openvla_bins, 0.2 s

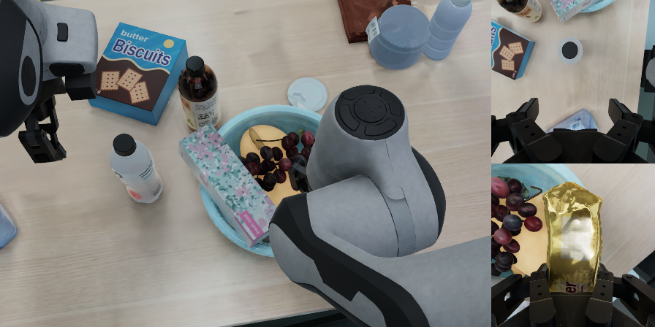R 120 70 858, -1 37 93, 80 56 -22, 46. L -239 -54 710, -2 37 93, 11 93 -36, 85. Camera 944, 0 -37 -93

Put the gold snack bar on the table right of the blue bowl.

132 118 105 128 128 128 18 128 128 128 128 128 128 255
